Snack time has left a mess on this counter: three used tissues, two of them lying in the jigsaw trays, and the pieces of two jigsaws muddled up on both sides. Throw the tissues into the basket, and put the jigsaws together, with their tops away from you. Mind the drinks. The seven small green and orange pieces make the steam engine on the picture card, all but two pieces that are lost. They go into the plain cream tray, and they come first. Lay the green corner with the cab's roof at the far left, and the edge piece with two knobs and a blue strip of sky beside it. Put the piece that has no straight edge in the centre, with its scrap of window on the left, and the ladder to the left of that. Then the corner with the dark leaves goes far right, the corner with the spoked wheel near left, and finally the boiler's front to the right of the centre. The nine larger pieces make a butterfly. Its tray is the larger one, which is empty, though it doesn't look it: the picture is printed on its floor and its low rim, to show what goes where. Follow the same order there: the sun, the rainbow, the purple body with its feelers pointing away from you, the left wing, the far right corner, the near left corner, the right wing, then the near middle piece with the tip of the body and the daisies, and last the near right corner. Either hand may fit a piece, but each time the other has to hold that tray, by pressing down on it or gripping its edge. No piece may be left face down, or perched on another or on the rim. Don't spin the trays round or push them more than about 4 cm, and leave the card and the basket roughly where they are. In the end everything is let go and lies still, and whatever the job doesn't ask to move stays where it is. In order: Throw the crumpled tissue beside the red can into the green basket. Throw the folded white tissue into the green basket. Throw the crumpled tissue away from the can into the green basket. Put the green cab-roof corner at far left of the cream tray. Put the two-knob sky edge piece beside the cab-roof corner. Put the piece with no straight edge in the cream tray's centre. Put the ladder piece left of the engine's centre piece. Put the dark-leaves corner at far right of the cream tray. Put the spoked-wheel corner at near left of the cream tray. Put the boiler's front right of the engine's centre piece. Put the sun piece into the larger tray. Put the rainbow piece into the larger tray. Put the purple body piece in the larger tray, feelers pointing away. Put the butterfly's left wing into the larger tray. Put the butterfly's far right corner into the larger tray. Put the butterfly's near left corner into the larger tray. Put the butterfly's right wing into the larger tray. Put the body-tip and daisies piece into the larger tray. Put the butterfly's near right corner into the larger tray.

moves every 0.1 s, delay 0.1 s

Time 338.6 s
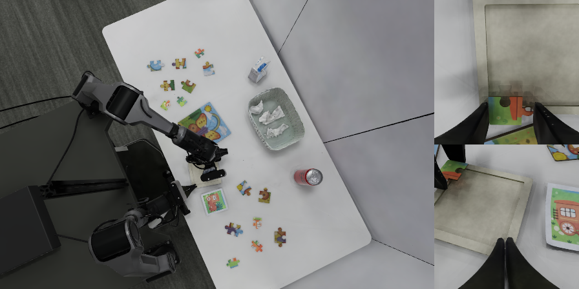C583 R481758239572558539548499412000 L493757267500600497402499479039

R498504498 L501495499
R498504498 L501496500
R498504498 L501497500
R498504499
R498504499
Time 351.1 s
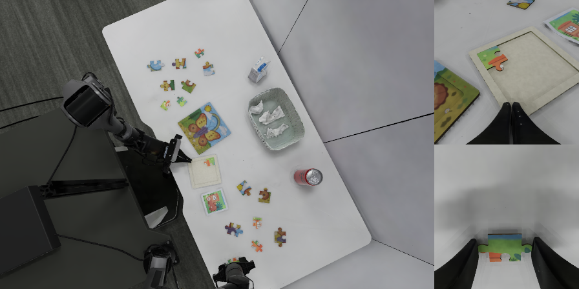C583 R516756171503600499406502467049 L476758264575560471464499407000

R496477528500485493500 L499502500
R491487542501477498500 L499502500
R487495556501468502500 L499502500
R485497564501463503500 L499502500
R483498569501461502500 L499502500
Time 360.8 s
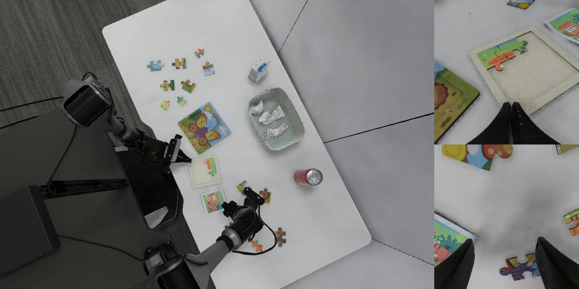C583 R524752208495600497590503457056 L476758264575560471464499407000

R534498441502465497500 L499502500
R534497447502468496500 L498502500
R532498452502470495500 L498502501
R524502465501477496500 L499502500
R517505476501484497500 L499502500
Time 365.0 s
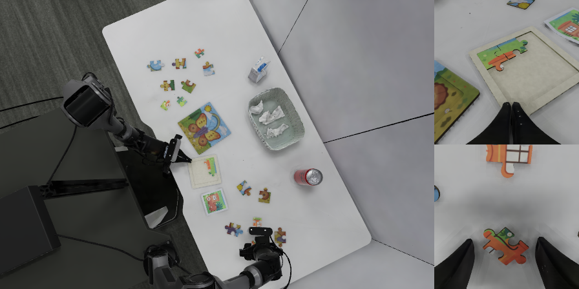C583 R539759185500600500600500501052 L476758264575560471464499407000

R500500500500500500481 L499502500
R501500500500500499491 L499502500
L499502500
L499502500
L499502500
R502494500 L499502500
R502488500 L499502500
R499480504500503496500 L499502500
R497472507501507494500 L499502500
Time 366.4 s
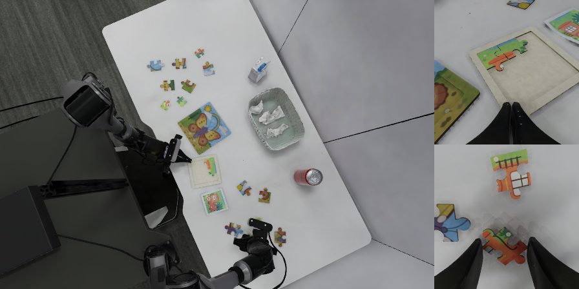C583 R531754195502600501593498464040 L476758264575560471464499407000

R469493545504543503500 L499502500
R469493545504542503500 L499502500
R468493545504542502500 L499502500
R468494545503541502500 L499502500
R468494545503541503500 L499502500
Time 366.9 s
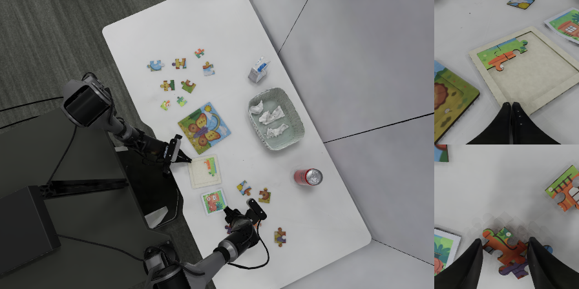C583 R517754215500600503552502414040 L476758264575560471464499407000

R468494545503541503500 L499502500
R468493544503541503500 L499502500
R468494544503541503500 L499502500
R468494544503541503500 L499502500
R468494544503541504500 L499502500
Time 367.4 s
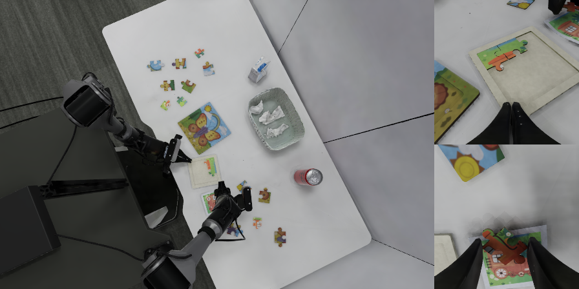C583 R504754231499600505502505400040 L476758264575560471464499407000

R468495545503541504500 L499502500
R471496542503539505500 L499502500
R473496538503536505500 L499502500
R480496528503526504500 L499502500
R486496520502518502500 L499502500
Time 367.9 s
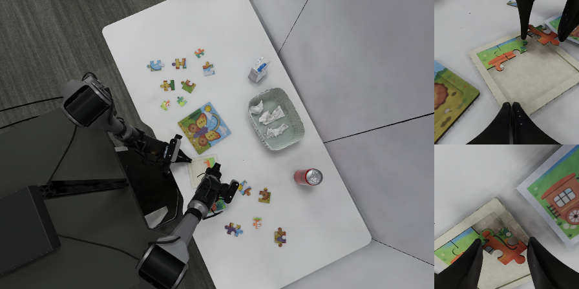C583 R493755248499600509449507414040 L476758264575560471464499407000

R491499514498509501500 L499502500
R493502511495504500500 L498502500
R495500506495501500500 L498502500
R497498501496499500500 L499502500
R498496498497498500500 L499502500
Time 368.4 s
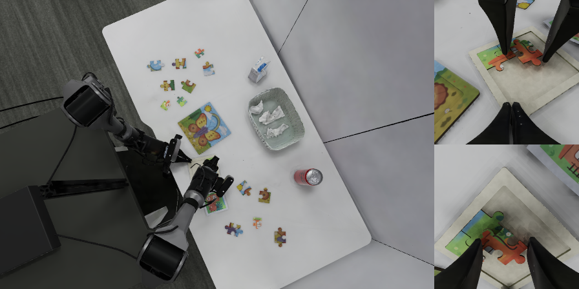C583 R491756252499600507442505419040 L476758264575560471464499407000

R498495497498498500500 L499502500
R498495497 L499502500
R498495497498498500500 L499502500
R498495498 L499502500
R499496500 L499502500
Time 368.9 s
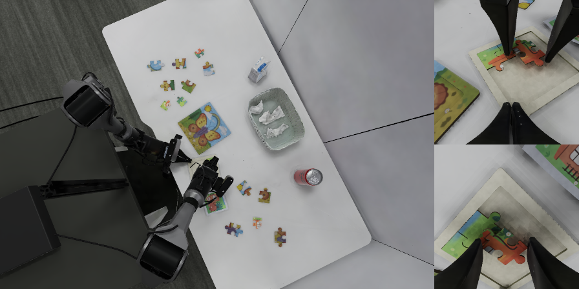C583 R490756251498600505443503418040 L476758264575560471464499407000

R500497501 L499502500
R500497501 L499502500
R500498501 L499502500
L499502500
L499502500
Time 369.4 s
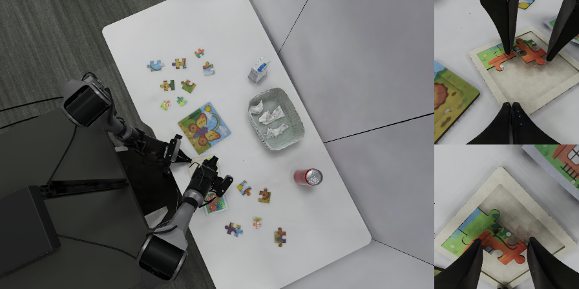C583 R490755251499600505444504417040 L476758264575560471464499407000

L499502500
R499502502499500499500 L499502500
R497505504497500499500 L499502500
R496507505496500500500 L499502500
R496509504496500500500 L499502500
R497509500496500501500 L499502500
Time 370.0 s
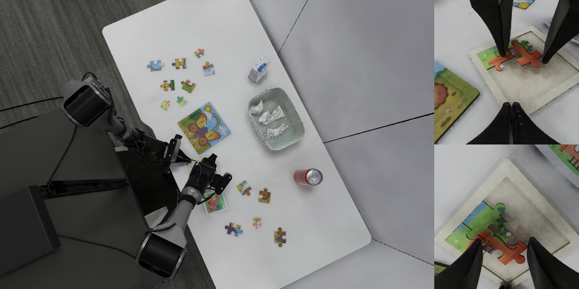C583 R489756254500600503444503417040 L476758264575560471464499407000

R498507499 L498502500
R499506498 L498502500
R499505498 L499502500
R499505498 L499502500
R499505498 L499502500
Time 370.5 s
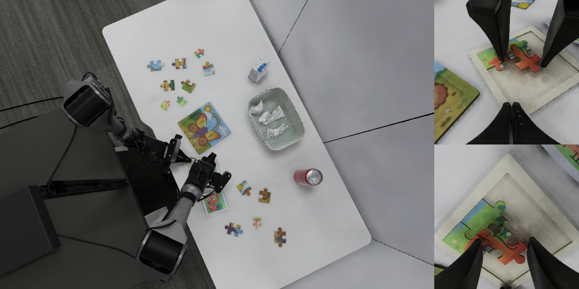C583 R489756254500600502444502417040 L476758264575560471464499407000

R499504498 L499502500
R500503499 L499502500
L499502500
L499502500
L499502500
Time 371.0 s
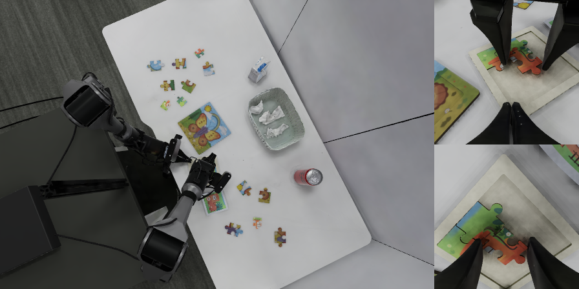C583 R489758253499600501444500417040 L476758264575560471464499407000

L499502500
L499502500
R500500500501500500507 L499502500
R500500500501500500507 L499502500
R500500500500500500505 L498502501
L498502500
L499502500
L499502500
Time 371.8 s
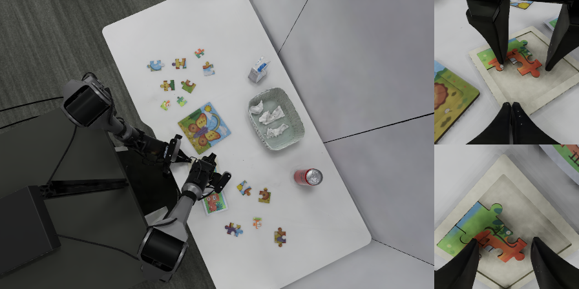C583 R489758253499600501444500417047 L476758264575560471464499407000

L499502500
L499502500
L499502500
L499502500
L499502500
L499502500
L499502500
L499502500
L499502500
L499502500
L499502500
L499502500
L499502500
R500496500 L499502500
R500493500 L499502500
R500493500 L499502500
R500494500 L498502500
R503495504500500498460 L498502501
R506496508500500497460 L499502500
R505497507500500498468 L499502500
R503499503500500499487 L499502500
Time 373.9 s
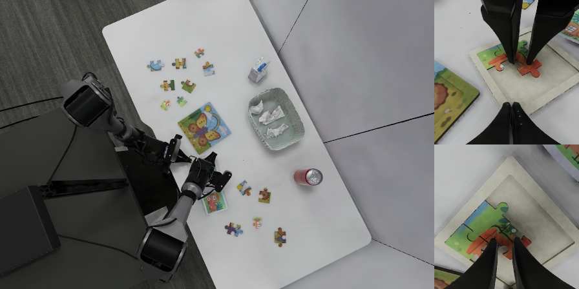C583 R490756255501600502444502417000 L476758264575560471464499407000

R499503498 L499502500
R497505496 L499502500
R497505497 L499502500
R497504497 L499502500
R498502499 L499502500
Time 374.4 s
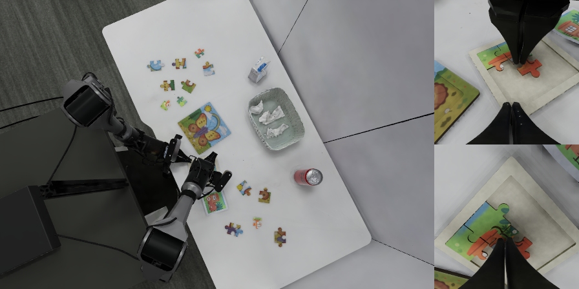C583 R490757254501600501444501417000 L476758264575560471464499407000

R499502499 L499502500
R499502499 L499502500
R499502499 L499502500
L499502500
L499502500
L499502500
L499502500
L499502500
L499502500
L499502500
R499501500 L499502500
R499502499 L499502500
R498502498 L499502500
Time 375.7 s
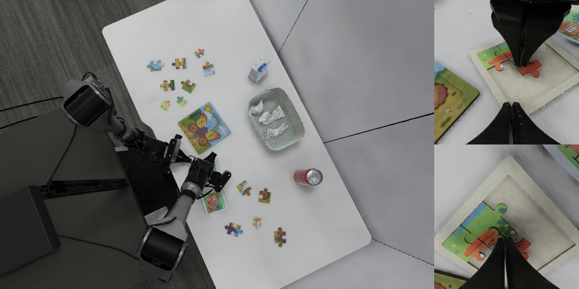C583 R489758254501600501444501417000 L476758264575560471464499407000

R497502497 L499502500
R498501497 L499502500
R498501498 L499502500
R498501497 L499502500
R498501497 L499502500
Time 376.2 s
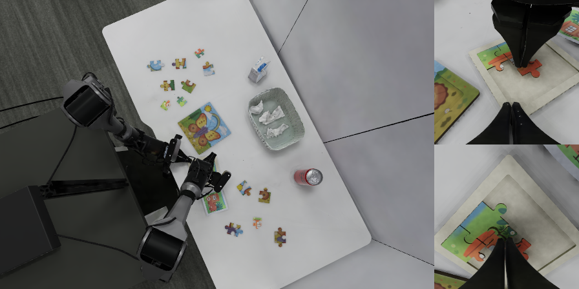C583 R489758254502600501444502417000 L476758264575560471464499407000

R498501498 L499502500
R498501498 L499502500
R498501498 L499502500
R498501499 L499502501
R499501499 L499502500
R499501499 L499502500
